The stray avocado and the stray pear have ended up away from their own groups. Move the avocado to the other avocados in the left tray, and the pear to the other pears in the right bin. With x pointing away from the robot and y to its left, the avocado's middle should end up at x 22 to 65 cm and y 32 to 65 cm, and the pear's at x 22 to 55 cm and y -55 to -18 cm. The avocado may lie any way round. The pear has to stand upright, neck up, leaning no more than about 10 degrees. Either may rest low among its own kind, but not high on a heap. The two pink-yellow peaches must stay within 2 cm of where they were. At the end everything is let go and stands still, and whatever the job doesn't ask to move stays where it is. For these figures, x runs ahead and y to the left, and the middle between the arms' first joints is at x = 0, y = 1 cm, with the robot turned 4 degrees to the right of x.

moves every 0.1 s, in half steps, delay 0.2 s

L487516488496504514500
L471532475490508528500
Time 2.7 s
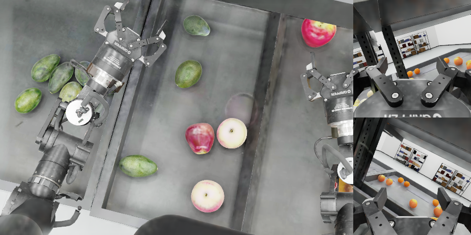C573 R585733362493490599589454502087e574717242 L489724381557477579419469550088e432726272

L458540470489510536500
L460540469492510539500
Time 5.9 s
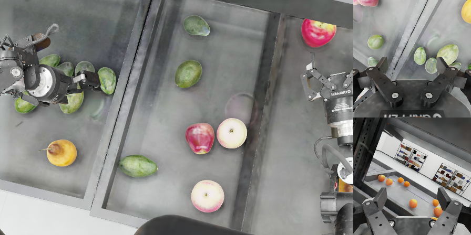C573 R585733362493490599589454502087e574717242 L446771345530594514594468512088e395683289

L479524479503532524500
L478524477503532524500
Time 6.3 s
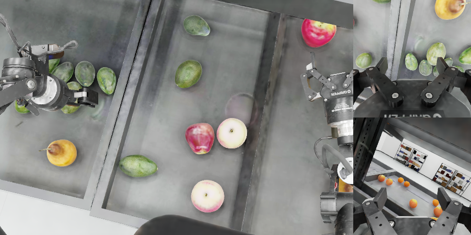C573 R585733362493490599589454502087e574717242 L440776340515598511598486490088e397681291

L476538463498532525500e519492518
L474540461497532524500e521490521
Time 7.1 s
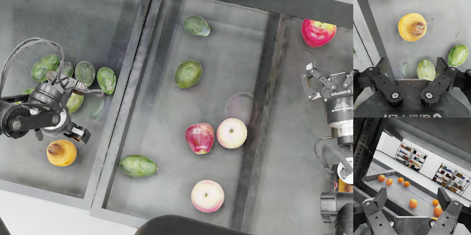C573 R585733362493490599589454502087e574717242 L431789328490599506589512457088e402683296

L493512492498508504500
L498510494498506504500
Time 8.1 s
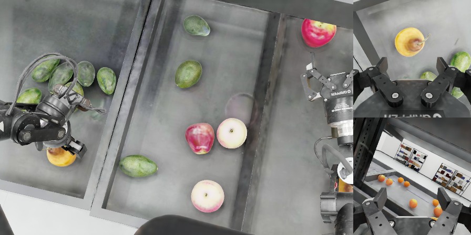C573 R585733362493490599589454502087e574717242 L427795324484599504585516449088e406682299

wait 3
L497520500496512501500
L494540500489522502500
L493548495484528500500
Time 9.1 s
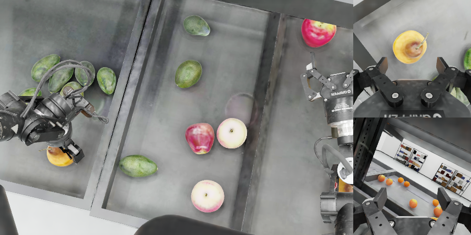C573 R585733362493490599589454502087e574717242 L426806324484599496569509428088e415689301

L492554497496506501500
L493546492
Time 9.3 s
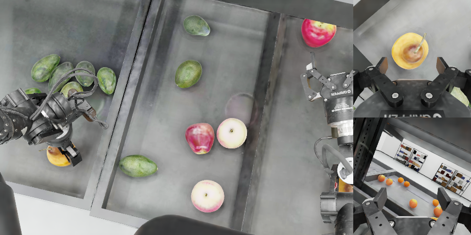C573 R585733362493490599589454502087e574717242 L425811324484598493562505422088e419693301

L495538491
L498522494500500500493
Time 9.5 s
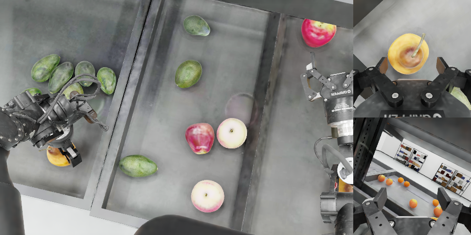C573 R585733362493490599589454502087e574717242 L424816324484598493562505422088e423698300

L498510494500500500493
L499502496500500500485
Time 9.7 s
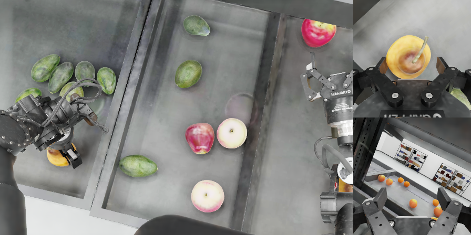C573 R585733362493490599589454502087e574717242 L424818324484598493562505422086e424699300

L499500498500500500485
L499500498500500500485
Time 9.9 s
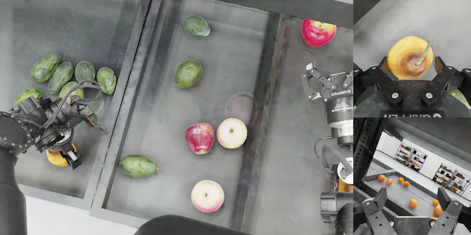C573 R585733362493490599589454502087e574717242 L424818323484598493562505422078e424700299

L499500498500500500485
L499502498500500500485
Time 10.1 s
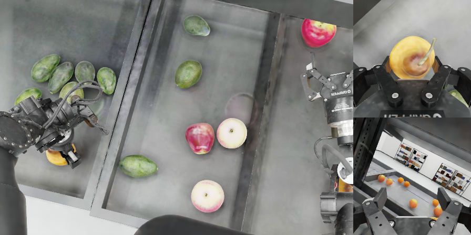C573 R585733362493490599589454502087e574717242 L424818323484598493562505422072e424699299

L499502498500500500493
L499502498500500500493
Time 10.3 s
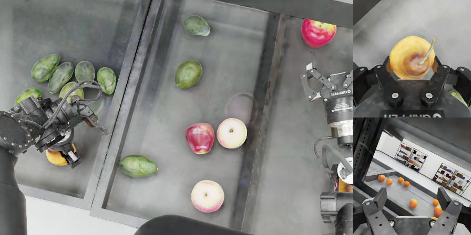C573 R585733362493490599589454502087e574717242 L424818323484598493562505422072e424699299

L499478498500500500493
L499456498
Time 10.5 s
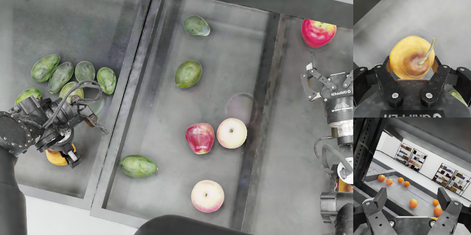C573 R585733362493490599589454502087e574717242 L424818323484598493562505422072e423699300

L504422505
L511402504
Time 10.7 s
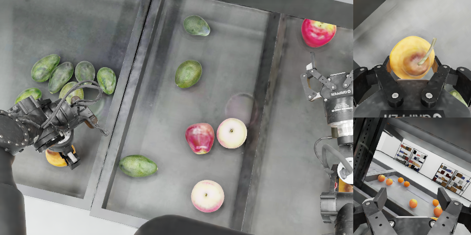C573 R585733362493490599589454502087e574717242 L424815322483598492562504421072e421695301

L526404499
L534416497
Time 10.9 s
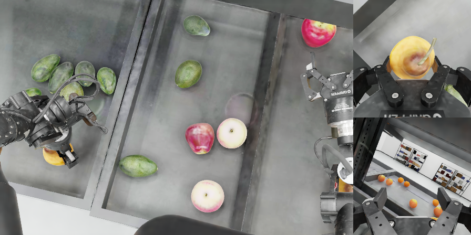C573 R585733362493490599589454502087e574717242 L426803321483598492562505422072e415686302

L526452499e494458508
L510482505e504478507
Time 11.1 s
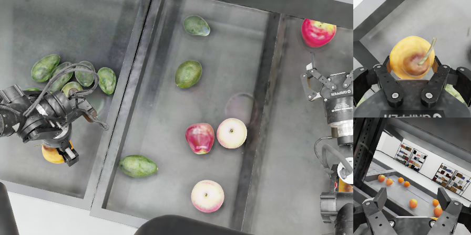C573 R585733362493490599589454502087e574717242 L428797320483598492562505422072e414682303

L498496504
L504498502
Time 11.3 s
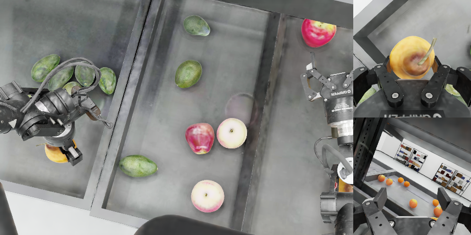C573 R585733362493490599589454502087e574717242 L429795321483598493562505422072e413680303

hold
hold
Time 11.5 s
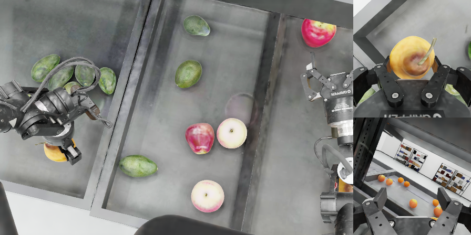C573 R585733362493490599589454502087e574717242 L429795321484598493562505422072e413679303

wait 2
R484512482495498488473 L525500489500484500490
R469526464490496477473 L550500478500470500490
R461538449489494469481 L561502473499466498490
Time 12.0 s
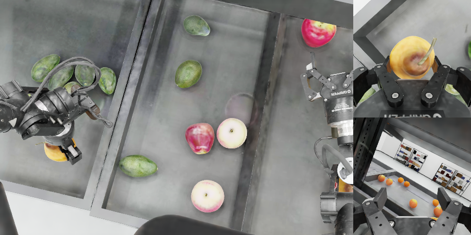C573 R583733362492491599587451503080e575719240 L431795321483598493566505425072e414680303

R463540445487494466500 L554502474500464500490
R465538448488492465500e530512437 L551502477500462500490e529502512
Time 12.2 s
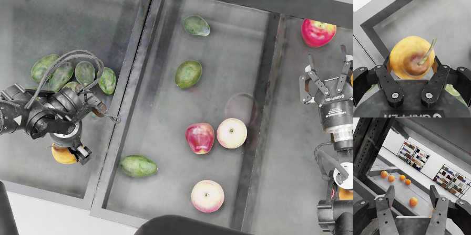C573 R579736357489496599581442507061e575722234 L437795318485598490575505434072e415681304

R467534452490490464500e536504447 L550502478500462500490e536496514
R475534456490490464500 L545498488501466502490
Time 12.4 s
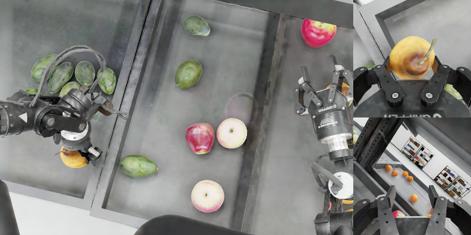C573 R574740352485502599573433512061e577723228 L442795315487598487584504447072e417682304

R473528457490490464500 L546498486500466500490
R472528458490490464500 L547500483500464500490
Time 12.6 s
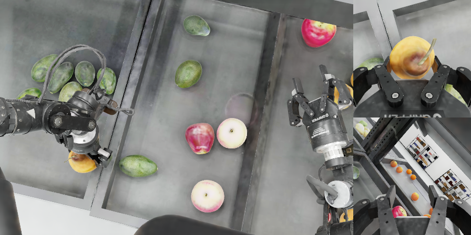C573 R571743348483507598563425517061e580724224 L447795314488598486591505458072e420682305

R472526458493488464500 L544502483500462500490e530494511
R472526461494486466500 L542502482500462500490e533490511
